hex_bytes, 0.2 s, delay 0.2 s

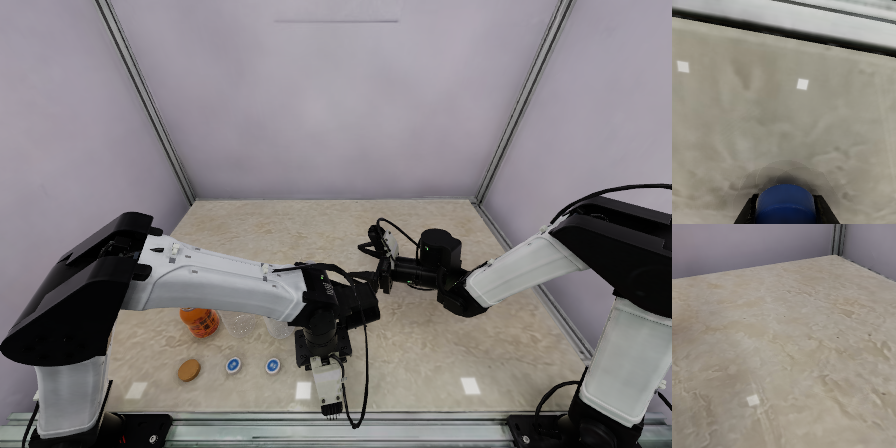R 46 448 391, -91 18 37, 38 2 92, 93. L -24 556 216, 3 100 3, -98 3 -17, 29. Camera 574, 0 65 76, 100 0 0

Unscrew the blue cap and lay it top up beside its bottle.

80080080080080080000A7FA7FC7FA80480780986D
